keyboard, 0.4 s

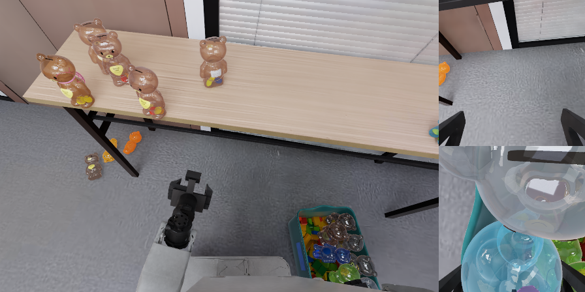R 534 1069 -130, -17 98 -11, -17 8 98, 82. L -87 716 238, 8 60 79, 97 13 -19, 89. Base. Camera 1321, 0 88 48, 100 0 0

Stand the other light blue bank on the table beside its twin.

R> a5 r66 s3 j1 x10 L> x1
